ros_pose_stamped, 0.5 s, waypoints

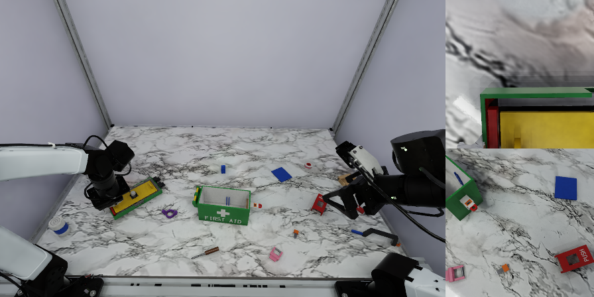R 162 -285 236, 58 43 -69, 60 -80 0, 95. L 249 346 47, 19 18 -96, 65 -76 -1, 4. Camera -175 -1 643, 76 0 -65, 1 -100 1
right_pose: {position: {x: 0.1624, y: -0.2846, z: 0.2364}, orientation: {x: -0.874, y: -0.288, z: -0.371, w: 0.125}}
right_gripper: {position: 0.0952}
left_pose: {position: {x: 0.2486, y: 0.3459, z: 0.0470}, orientation: {x: -0.929, y: -0.344, z: -0.124, w: 0.051}}
left_gripper: {position: 0.0035}

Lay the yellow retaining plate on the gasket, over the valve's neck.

right_pose: {position: {x: 0.1615, y: -0.2855, z: 0.2356}, orientation: {x: -0.873, y: -0.288, z: -0.373, w: 0.125}}
left_pose: {position: {x: 0.2486, y: 0.3459, z: 0.0410}, orientation: {x: -0.926, y: -0.352, z: -0.126, w: 0.048}}
left_gripper: {position: 0.0000}
